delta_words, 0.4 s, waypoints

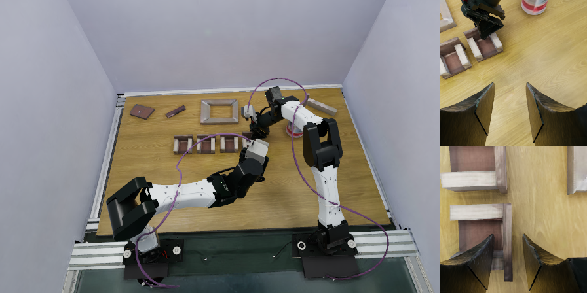R 118 930 647, -72 70 1, 1 -1 100, 34. L 108 790 436, 43 32 84, 89 1 -46, 38. Camera 970, -2 85 53, 100 2 0

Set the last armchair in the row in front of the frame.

R right 3 up 74 near 11 tipaway 7 cw 1 tipright 1 open 1 L right 0
